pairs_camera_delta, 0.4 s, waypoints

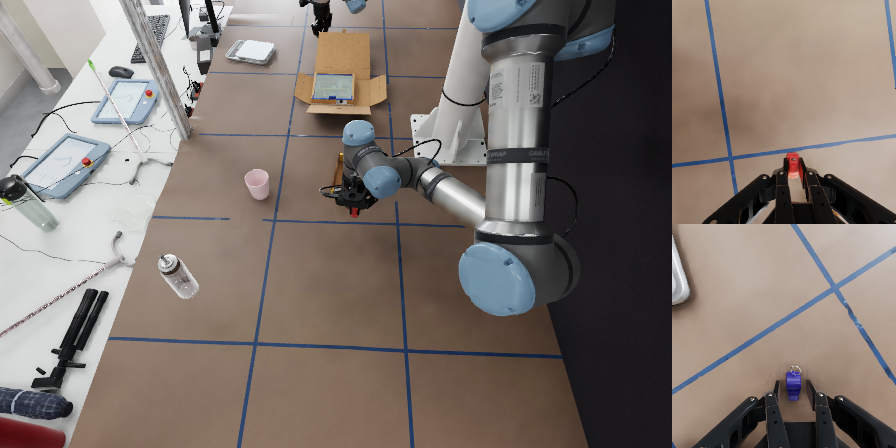R -64 -884 1827, 1 57 82, 55 -69 48, 44. L 58 -42 1175, 1 57 82, -98 -15 11, 20. Camera 1020, -1 -57 -82

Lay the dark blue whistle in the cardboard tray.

R: position x=+0 y=+0 z=+0 rotation rx=+0.0 ry=+0.1 rz=+0.1 grip=-40 | L: position x=+0 y=+0 z=+0 grip=-20
